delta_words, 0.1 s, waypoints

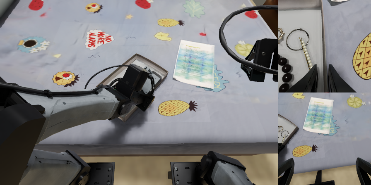R 270 220 192, 12 79 61, 99 -6 -12, 98. L 40 507 285, 44 75 49, 75 0 -66, 19. Camera 559, 1 87 50, 100 -1 0

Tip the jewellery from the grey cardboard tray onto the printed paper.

R away 1 ccw 1 L right 2 down 3 away 1 ccw 2 close 1
